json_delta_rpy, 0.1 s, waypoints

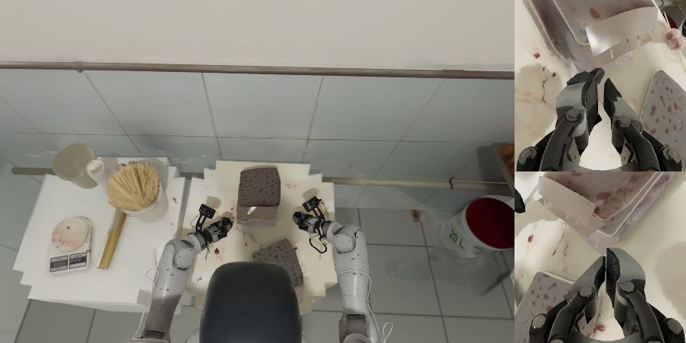R 517 -148 111, 46 77 -44, 63 -63 -44, 0. L 481 115 109, 61 -67 -41, -49 -74 47, 0. Camera 78 -26 1319, 47 3 -88, 4 -100 -1

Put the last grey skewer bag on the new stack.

{"right": {"position": {"x": -33.6, "y": -15.7, "z": -3.0}, "rotation": {"roll": -0.3, "pitch": 0.1, "yaw": -0.7}}, "left": {"position": {"x": -43.7, "y": -14.3, "z": -2.5}, "rotation": {"roll": 0.0, "pitch": 0.4, "yaw": -0.9}}}
